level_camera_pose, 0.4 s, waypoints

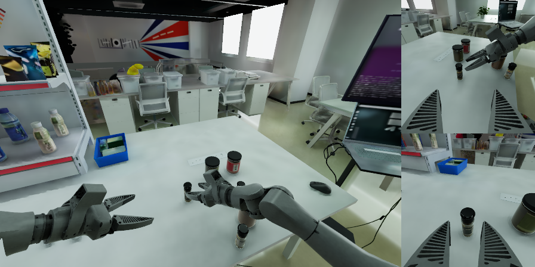R -23 597 523, -57 56 60, 73 0 69, 70. L -199 497 353, 59 56 59, 71 0 -70, 115. Base. Camera 716, 1 49 87, 100 -1 0
R494649381443556560573500569070 L450624338559556559571500430115 B500500500

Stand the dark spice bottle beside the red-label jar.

R488663388443556560573501569070 L450624338558556559571499430116
